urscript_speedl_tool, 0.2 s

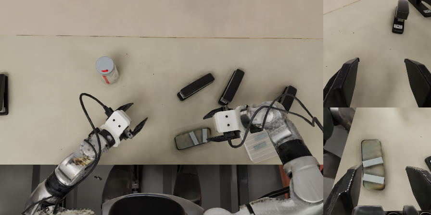R 152 756 69, -69 71 -14, -18 1 98, 51. L -40 786 112, 64 43 63, 70 0 -72, 51. Camera 855, 3 99 16, 100 -3 0

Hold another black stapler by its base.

speedl(in_tool([0.000, 0.000, 0.000, 0.00, 0.00, 0.00]), a=5) # right
rq_move(94) # right
speedl(in_tool([0.069, 0.048, 0.126, -0.27, 0.03, 0.13]), a=5) # left
rq_move(93) # left
